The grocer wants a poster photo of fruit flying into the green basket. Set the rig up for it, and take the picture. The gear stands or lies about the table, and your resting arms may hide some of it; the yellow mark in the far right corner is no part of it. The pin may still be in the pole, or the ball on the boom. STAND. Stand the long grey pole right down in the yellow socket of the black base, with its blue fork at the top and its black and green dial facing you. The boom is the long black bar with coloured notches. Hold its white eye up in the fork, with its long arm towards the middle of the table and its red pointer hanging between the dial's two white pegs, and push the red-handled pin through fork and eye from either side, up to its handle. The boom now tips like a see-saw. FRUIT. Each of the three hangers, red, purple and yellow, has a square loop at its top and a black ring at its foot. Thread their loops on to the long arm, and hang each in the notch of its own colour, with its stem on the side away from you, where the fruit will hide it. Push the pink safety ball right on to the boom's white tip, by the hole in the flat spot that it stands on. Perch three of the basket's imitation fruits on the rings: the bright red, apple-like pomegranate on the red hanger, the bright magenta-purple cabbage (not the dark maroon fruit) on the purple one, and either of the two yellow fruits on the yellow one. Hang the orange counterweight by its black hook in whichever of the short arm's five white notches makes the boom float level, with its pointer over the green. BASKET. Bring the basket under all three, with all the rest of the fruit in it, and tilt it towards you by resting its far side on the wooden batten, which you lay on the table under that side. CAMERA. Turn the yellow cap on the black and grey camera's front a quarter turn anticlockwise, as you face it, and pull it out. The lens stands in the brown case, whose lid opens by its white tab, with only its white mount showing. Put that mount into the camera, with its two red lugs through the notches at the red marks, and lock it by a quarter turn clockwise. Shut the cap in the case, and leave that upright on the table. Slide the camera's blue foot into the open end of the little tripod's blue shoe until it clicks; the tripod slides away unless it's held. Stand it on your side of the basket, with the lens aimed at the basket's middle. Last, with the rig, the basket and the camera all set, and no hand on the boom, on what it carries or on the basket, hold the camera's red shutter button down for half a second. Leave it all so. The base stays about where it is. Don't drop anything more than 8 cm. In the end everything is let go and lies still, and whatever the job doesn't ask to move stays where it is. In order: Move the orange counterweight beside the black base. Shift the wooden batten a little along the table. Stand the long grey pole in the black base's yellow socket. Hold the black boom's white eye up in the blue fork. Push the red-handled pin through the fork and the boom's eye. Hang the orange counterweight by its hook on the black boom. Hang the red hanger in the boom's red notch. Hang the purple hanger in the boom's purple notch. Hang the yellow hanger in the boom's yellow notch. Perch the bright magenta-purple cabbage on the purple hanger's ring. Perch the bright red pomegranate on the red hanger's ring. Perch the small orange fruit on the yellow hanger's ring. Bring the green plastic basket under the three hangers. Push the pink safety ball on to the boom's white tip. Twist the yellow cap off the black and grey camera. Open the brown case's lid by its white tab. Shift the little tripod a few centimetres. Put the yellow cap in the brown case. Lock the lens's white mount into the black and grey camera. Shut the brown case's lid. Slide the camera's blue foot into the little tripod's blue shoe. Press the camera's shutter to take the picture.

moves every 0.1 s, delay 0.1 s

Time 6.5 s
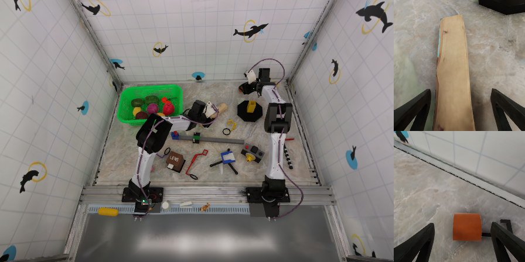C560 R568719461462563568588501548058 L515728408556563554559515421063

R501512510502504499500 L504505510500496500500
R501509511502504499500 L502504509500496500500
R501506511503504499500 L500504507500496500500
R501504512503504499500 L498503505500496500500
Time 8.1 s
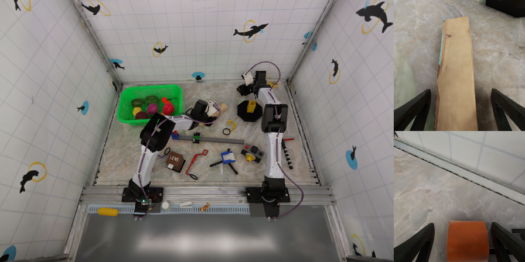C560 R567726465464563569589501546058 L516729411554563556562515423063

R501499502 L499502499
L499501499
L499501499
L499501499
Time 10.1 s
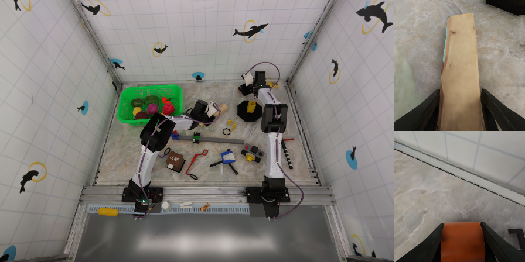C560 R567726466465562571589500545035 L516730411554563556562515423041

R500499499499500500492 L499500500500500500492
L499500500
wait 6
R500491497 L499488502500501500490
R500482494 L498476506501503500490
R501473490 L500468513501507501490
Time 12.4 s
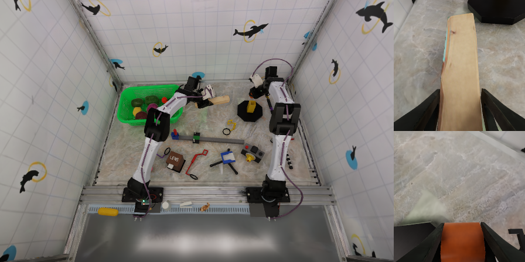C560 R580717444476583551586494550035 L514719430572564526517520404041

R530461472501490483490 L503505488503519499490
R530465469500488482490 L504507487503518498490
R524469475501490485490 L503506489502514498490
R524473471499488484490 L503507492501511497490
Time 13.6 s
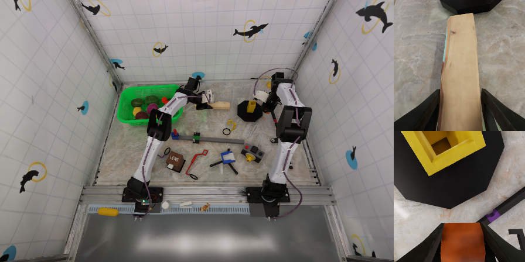C560 R593717409504598519551482584035 L515725427575565514496526403041

R506493466495481477490 L502499499499503496490
R505494468495482477490 L502498499500503497490
R506494469495483477490 L501498501500502497490
R505493472495483477490 L500497502
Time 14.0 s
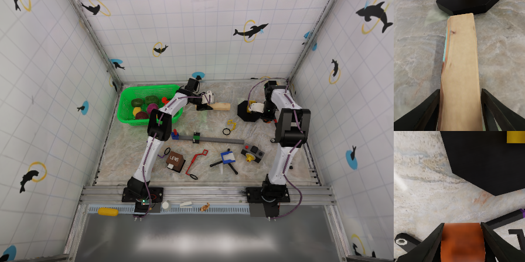C560 R591721397516598509534486593035 L516726426577563511494524403041

R503492473495483476490 L500495502
R501491475495483477490 L500495502
R501490479495484479490 L501496501
R505488487498488483490 L501497501
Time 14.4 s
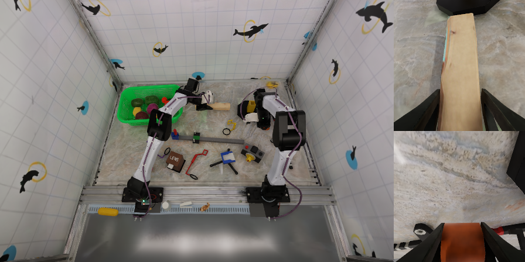C560 R587724387531595503515492598035 L515726427578562511494524403041

R508490491499490485490 L501498501
R508492492499492486490 L501498500
R507493493500493487490
R507494496501494490490
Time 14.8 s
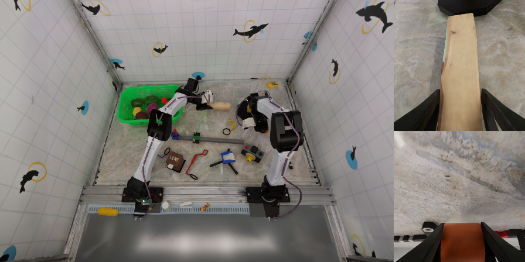C560 R585726383539592501506496600035 L516725427578562511494525403041

R508495498501495491490
R510496499502496492490
R510496500502497492490
R509498499501497493490
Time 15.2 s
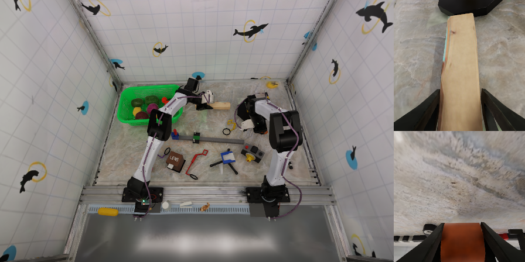C560 R584727382542591502503497600035 L516725427578561511494525403041

R509498500501497493490
R509498500501497493490
R509497499500497493490
R509496499500497493490
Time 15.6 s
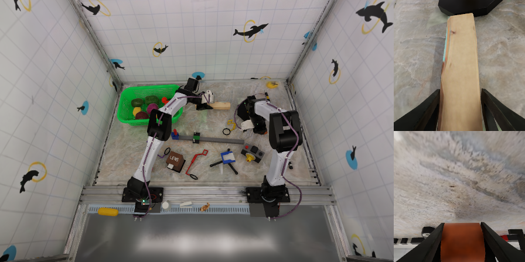C560 R584728382542591503503495600035 L516725427578561511494525403041

R509496498500497493490
R510496498500498493490
R510496498500498493490 L500498500
R509495499500498494490 L500497501
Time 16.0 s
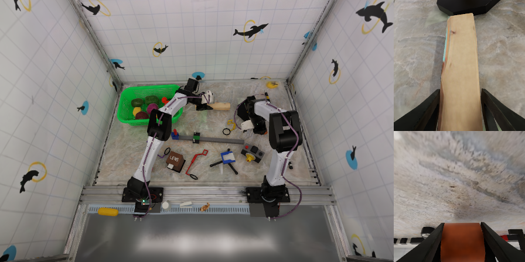C560 R585728382543590503502496600035 L516726427578562511494525403041

R506495500500498496490 L500497501
R504496500 L500497501
R502497500 L500498501
R501497500 L500497501
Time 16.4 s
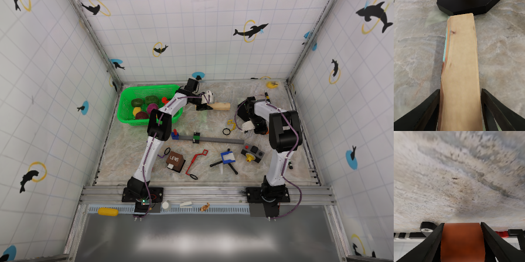C560 R587728382547588503500496600035 L516726427578562511494525403041

R500497501 L500498501
R499497501 L500498501
R499497501 L500498501
R499497501 L500498501
R499497501 L500498501
R499498501 L500497501
L500498501
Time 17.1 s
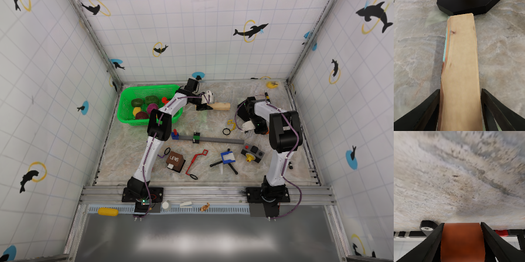C560 R587728382547588504500496600035 L516726427578562511494525403041

L500498501
hold
hold
hold
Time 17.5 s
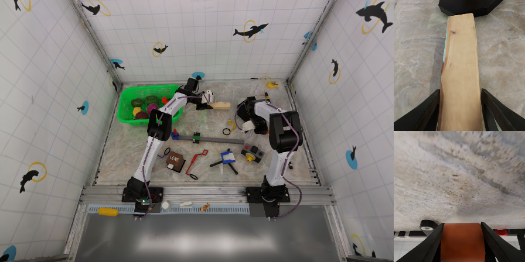C560 R587728382547588504500496600035 L516725427578561512494526404041

L499501499
hold
hold
hold
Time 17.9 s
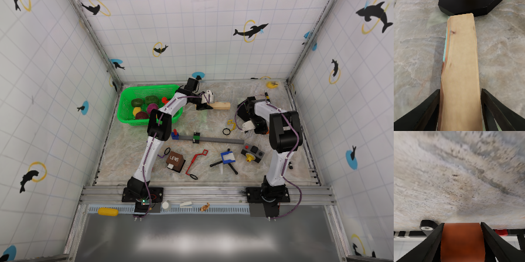C560 R587728382547588504500496600035 L516725427578562511494525403041

hold
R499504500 L500504500
R499507500 L500507500
R498510500 L500510500
R498511500 L500510500
R498513500 L500513500
R499516498 L500516500
R499517497 L500517500
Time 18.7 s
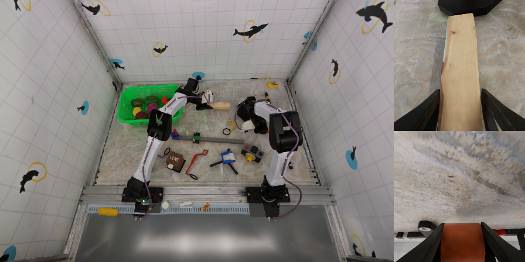C560 R586728383547588505499494600035 L516725427578562511494525403041

R499518496 L499518499
R499518496 L499519499
R499518496 L499518499
R500518495 L500515499
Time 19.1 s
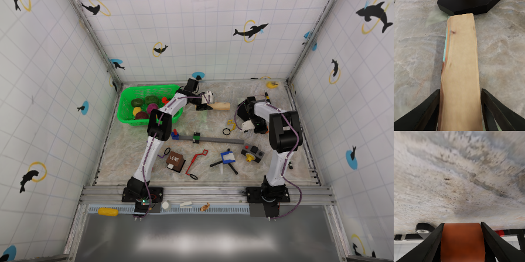C560 R586728383547588507499493600035 L516726427578562511494525403041

R500517494497501500490 L500515499
R500517494497501500490 L499515499
R500517494497501500490 L499513499
R500517494497501500490 L500509500
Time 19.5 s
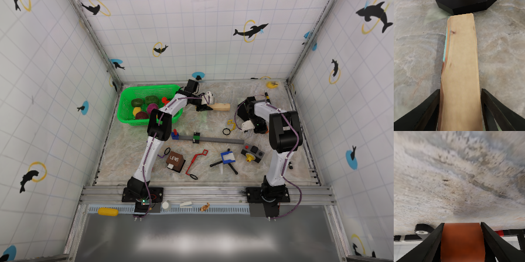C560 R586729383547588507499493600035 L515728427578562511494525403041

R500515495497501500490 L500507500
R499511497 L500507499
R499506498 L499507499
R499503499 L499506499
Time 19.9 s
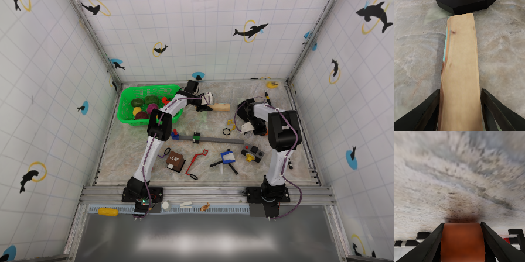C560 R586732382547588505500495600035 L516728427578561512494526404041

R499503499 L500505499
R499503499 L500504499
R499503499 L500502499
R499503499
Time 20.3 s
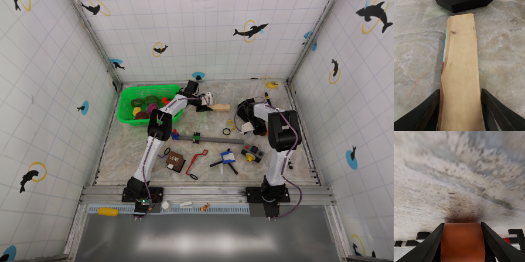C560 R586732382547588505500494600035 L516729427578561512494526403041

R499503499
R499503499
R499503499
R499503499
R499503499
R500501499499500501522 L500500500500500501516
R501499500499500501522 L499499500500500501516
R500496500499500500515 L499498500500500501512
R499494499 L497497500
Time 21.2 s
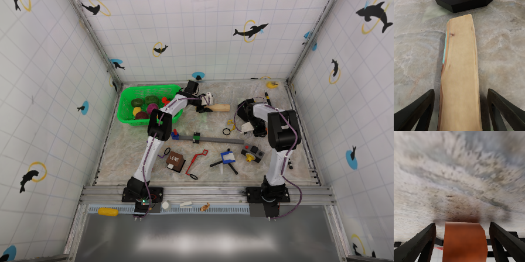C560 R586732382548588505500494600056 L516729427578561512494526403055

R496488498 L493494499
R493483498 L489490498
R487473496499500501500 L482483497
R484463495 L475475496500499500500
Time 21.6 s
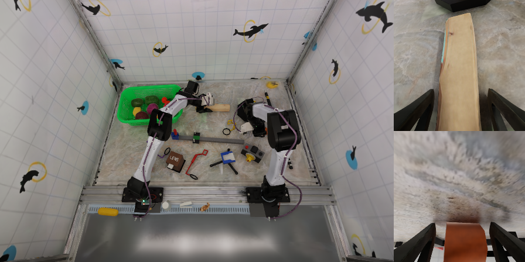C560 R585731382548588505500494600056 L515730427578561511493525403056

R483456489501501500500 L473462496500497498500
R484450483502502499500 L475451497500495497500
R483443476504502497500 L484436497501493493500
R481437473507501496500 L492423496501491489500
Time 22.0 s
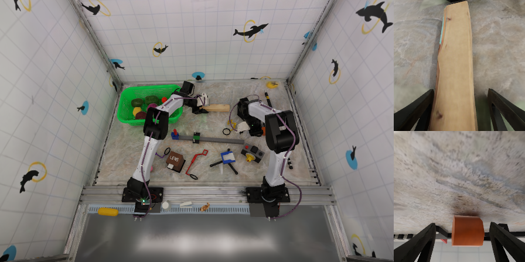C560 R579726380548588504500495600056 L508729425577563511497521402056

R489448479506500497500 L499429497502492489500
R484448479506498497500 L494425496501489488500
R479449478506496496500 L487425492499486487500
R469452478505494498500 L477429487497484488500
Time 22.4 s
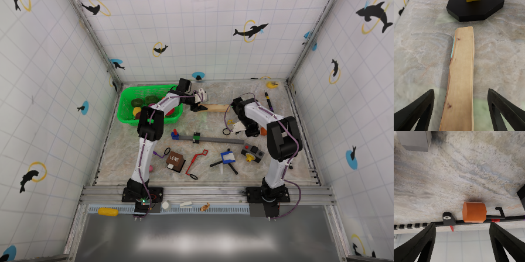C560 R571716374548587510498490600056 L506718422579559516506518402056

R464455480505494501500 L472427490499483489500
R468460482504496503500 L470429493501482489500
R482467485503499502500 L478443497502487492500
R479474484501500505500 L475450495502487493500
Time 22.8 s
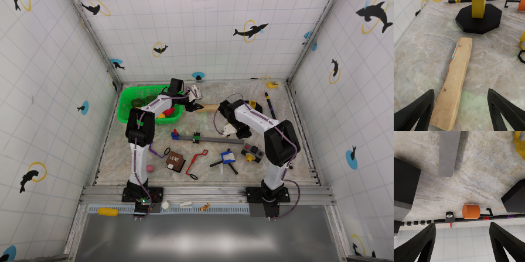C560 R556709369546587517488487598056 L498704416581553525523510403056

R474479484500501507500 L471454494503486495500
R464482483499500509500 L462455488502483496500
R472484486499501508500 L469454494504485496500
R472490488496503508500 L468451495507485496500
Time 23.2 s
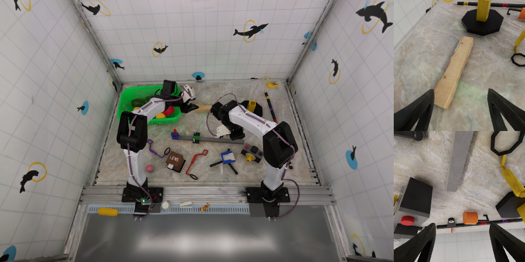C560 R547707367540590519488485598056 L491701412579553531533506406056

R470496490495505509500 L466455493507485496500
R462499491494505511500 L459460488505483497500
R470497490495504509500 L466462493506485497500
R471497494496506510500 L465460493507485497500
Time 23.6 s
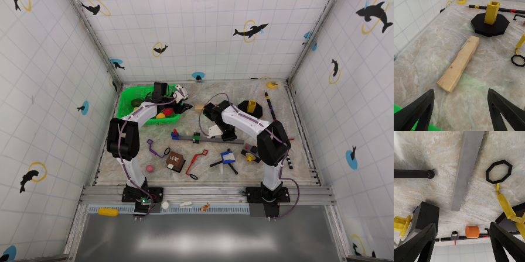C560 R536709365533593515492487599056 L481695408575552541544506411056

R469499499496508512500 L463462491507484497500
R462501503495508514500 L457464486506482497500
R470499502496506511500 L466466492507485497500
R473498505497506511500 L465466492508485497500
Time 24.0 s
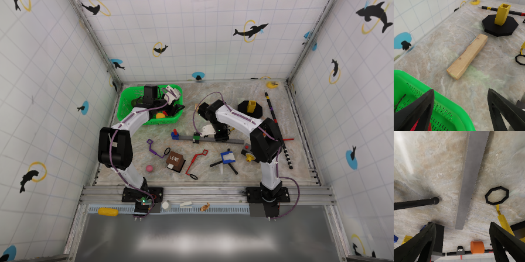C560 R526714366524597508500492600056 L470689403569550552557506418056

R474496508498507512500 L463469490507484496500
R471497513499508513500 L455471485506482496500
R478496511500507511500 L465470490507485497500
R483494510500506509500 L465469491507485497500
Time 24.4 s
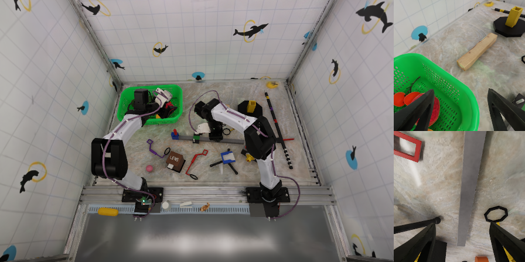C560 R519716368517599504507495600056 L459687399563548561568505427056

R487492509500505508500 L463474489506485496500
R486491510501504508500 L457478485504483496500
R489491509501503507500 L464477488505485497500
R493490507501502505500 L472476490505488497500
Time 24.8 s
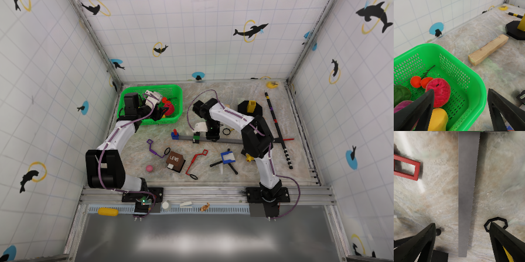C560 R516718369513599502510496599056 L450685396557546568576503435056

R495488507501501505500 L476480490504489497500
R496488506501501504500 L475484490503489497500
R497488506502501504500 L478484490503490497500
R497488506502501504500 L481484490503492497500
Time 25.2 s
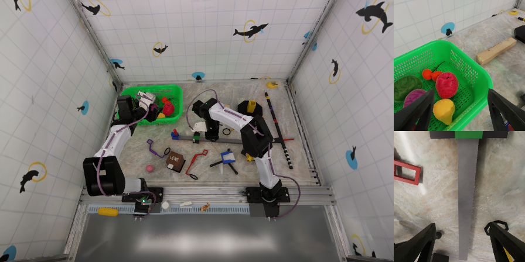C560 R515717369512599502511497599056 L443683393551545573582502442056

R499489505501501503500 L485484491503493498500
R500491504 L487485491503494498500
R501493502 L489486491502495498500
R503496498 L488487490502495498500
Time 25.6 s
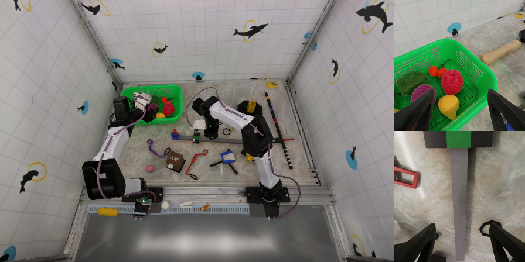C560 R514716371509600503512496599056 L439682392548544576584501446056

R502497497 L488487490502495498500
R502497497 L491488490502496498500
R502497497 L495488490502497498500
R502497497 L498488491502498498500
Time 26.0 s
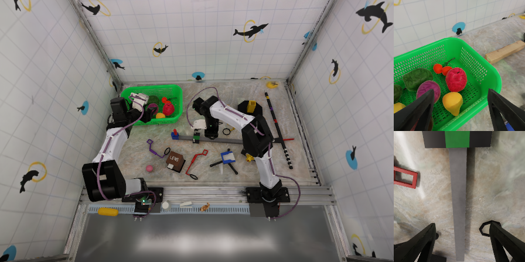C560 R514716371509600503512496599056 L437682392546544577586500448056

R502497498 L499488491502498498500
R501497499 L499487492502498499500
R501497499 L499487492502498499500
R500497500 L498489494
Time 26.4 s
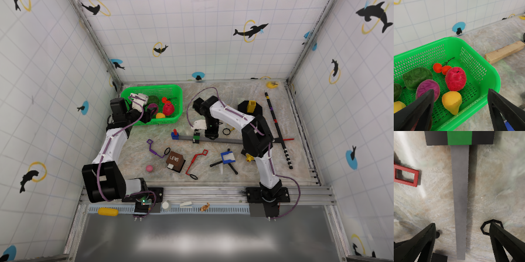C560 R515716371509600502512497599056 L437681391546543578586500449056

R500497500 L498494496
R500497500 L498500499
R500497500 L499503500
R500498500
